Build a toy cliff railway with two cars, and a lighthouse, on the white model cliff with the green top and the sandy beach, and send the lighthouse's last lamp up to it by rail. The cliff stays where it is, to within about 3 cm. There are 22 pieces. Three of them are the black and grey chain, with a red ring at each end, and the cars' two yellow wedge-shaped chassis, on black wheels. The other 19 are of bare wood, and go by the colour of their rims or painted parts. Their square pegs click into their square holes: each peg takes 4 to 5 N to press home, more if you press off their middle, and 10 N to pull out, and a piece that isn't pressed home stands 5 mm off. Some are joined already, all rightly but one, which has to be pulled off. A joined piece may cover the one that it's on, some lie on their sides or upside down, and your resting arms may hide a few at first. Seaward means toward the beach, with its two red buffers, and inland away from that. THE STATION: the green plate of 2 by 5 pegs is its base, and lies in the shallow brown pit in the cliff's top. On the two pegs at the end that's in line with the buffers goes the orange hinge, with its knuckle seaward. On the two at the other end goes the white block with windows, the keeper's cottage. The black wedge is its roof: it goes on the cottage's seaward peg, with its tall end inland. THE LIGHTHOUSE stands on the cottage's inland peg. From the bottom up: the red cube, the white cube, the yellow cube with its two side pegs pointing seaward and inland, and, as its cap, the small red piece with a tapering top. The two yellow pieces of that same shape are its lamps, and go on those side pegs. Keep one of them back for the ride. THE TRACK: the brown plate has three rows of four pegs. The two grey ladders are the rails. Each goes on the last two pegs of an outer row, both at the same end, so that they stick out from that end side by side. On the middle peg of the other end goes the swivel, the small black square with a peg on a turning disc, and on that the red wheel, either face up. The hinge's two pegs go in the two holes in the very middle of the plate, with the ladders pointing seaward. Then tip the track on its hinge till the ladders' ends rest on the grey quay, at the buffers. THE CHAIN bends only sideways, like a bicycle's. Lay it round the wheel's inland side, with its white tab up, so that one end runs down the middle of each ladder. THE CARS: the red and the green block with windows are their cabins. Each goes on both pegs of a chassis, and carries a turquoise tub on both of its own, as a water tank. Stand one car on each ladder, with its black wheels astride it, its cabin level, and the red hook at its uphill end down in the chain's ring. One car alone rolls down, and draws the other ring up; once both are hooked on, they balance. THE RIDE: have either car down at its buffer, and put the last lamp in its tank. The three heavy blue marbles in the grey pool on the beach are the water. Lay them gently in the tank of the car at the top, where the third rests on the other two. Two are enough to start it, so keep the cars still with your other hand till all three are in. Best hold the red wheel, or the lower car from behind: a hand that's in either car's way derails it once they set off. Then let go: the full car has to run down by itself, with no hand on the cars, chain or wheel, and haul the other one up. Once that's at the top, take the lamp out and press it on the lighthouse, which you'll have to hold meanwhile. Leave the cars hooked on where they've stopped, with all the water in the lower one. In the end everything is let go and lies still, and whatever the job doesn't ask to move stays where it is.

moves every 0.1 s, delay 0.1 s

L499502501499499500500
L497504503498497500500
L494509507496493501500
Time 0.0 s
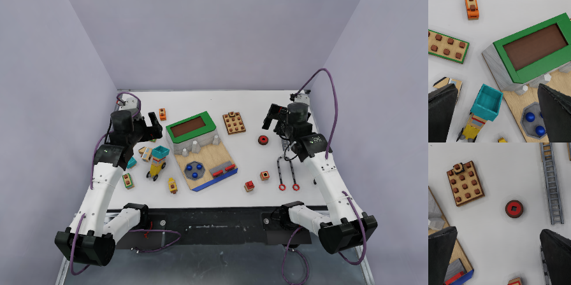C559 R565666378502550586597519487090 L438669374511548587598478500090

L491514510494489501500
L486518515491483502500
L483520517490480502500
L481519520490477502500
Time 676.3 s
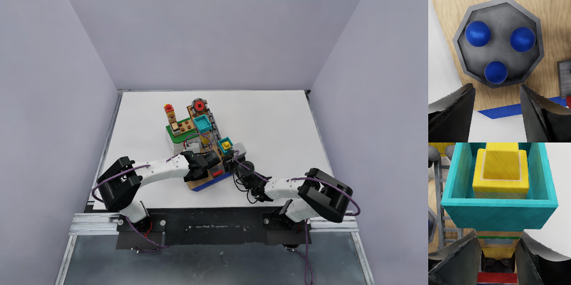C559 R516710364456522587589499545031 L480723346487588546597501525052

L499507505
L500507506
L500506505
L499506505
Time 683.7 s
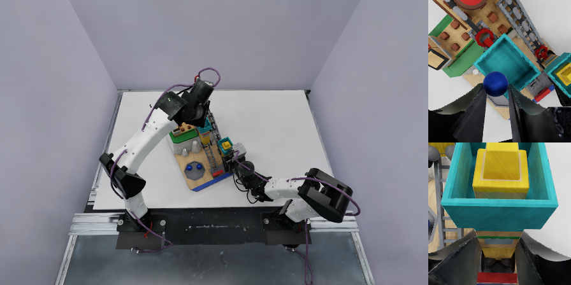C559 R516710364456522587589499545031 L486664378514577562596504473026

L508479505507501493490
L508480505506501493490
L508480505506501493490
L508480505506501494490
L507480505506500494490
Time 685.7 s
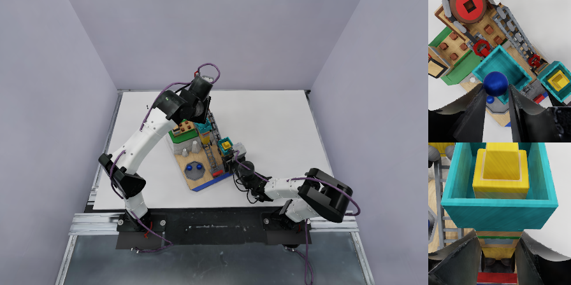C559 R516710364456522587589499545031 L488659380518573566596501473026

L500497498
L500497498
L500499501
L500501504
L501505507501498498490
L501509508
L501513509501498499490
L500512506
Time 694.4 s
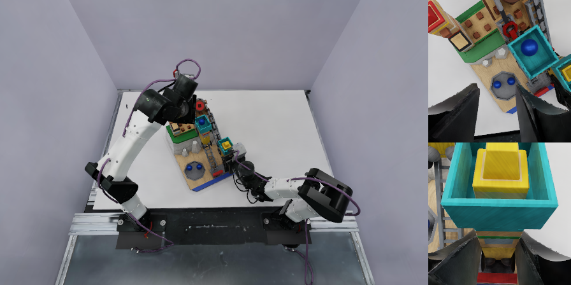C559 R516710364456521587589499545031 L475653374509574566599498489042

L457509477497482499500
L454510475496481499500
L454508473497481498500
L454507473497481498500
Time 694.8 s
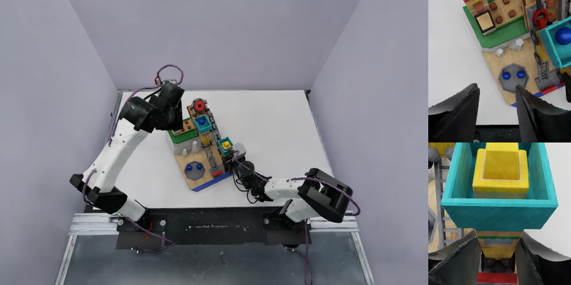C559 R516710364456521587589499545031 L462655367499576565600495506042

L465506479498485499500
L467509479497485499500
L467514478496485500500
L466517478495485500500
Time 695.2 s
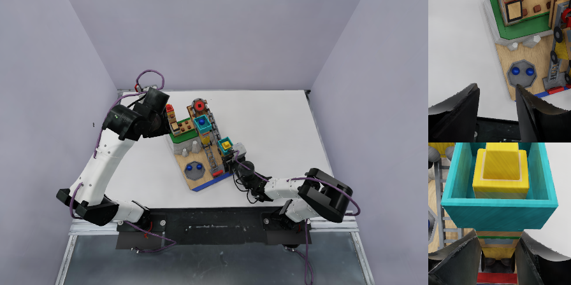C559 R516710364456521587589499545031 L451656361492576564597492521042

L473524479495485500500
L484530481495486500500
L500539487495488501500
L513542494495490501500
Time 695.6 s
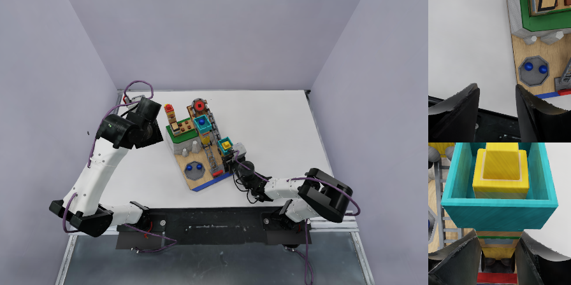C559 R516710364456521587589499545031 L444661355486579560594493532042

L522540500497493500500
L525538504499493500500
L526539506499493500500
L527540507499493500500
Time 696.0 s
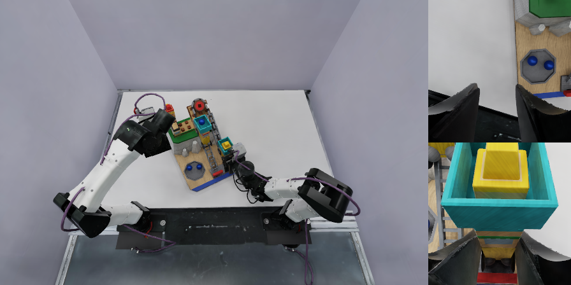C559 R516710364456521587589499545031 L449675352481583552592496539042

L520530506500494500500
L519529506500494500500
L521530505500495501500
L524537504499495502500
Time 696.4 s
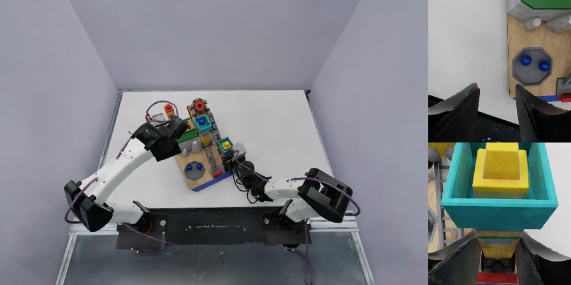C559 R516710364456521587589499545031 L456685353480585550591496542042

L519532503498496502500
L519533503499495502500
L519532503499495501500
L522536501499496501500
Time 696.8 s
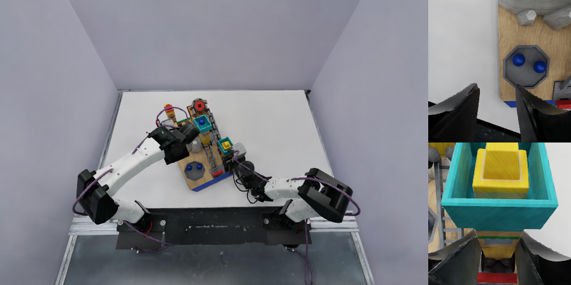C559 R516710364456521587589499545031 L463694354479586547590498544042

L518533500498496502500
L515528501499496502500
L513522501499497501500
L511520499499497501500
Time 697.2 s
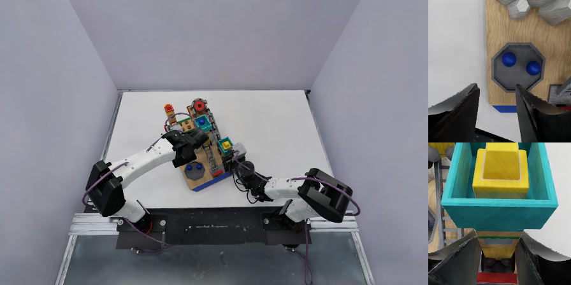C559 R516710364456521587589499545031 L469703354477587544588499547042

L508520498499498502500
L507518496498498502500
L505516496498499503500
L503513496498499503500
